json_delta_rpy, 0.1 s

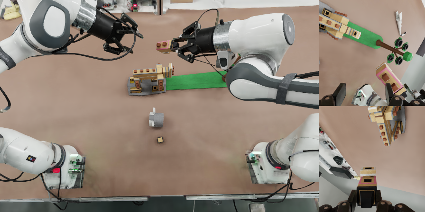R 350 -41 467, 39 68 -62, -92 22 -33, 30. L 361 103 465, 5 -70 -71, 47 -61 64, 60. Camera -94 18 1032, 35 1 -94, -1 -100 -1

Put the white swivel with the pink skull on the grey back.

{"right": {"grip": 0.00}, "left": {"position": {"x": 1.1, "y": -6.7, "z": 4.6}, "rotation": {"roll": -0.2, "pitch": 4.5, "yaw": 5.0}}}
